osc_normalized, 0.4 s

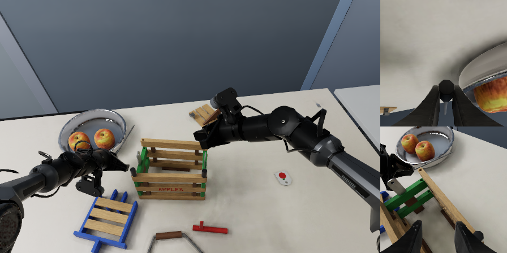R 405 -64 240, 44 67 -59, 67 -69 -28, 30. L 469 214 65, 60 -18 -78, 41 91 10, 13. Camera 0 7 746, 65 -7 -76, -10 -99 0

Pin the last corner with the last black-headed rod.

[-0.003, -0.002, 0.004, 0.000, -0.002, -0.004, 0.39, 0.022, 0.071, 0.278, 0.194, -0.189, -0.147, 0.99]
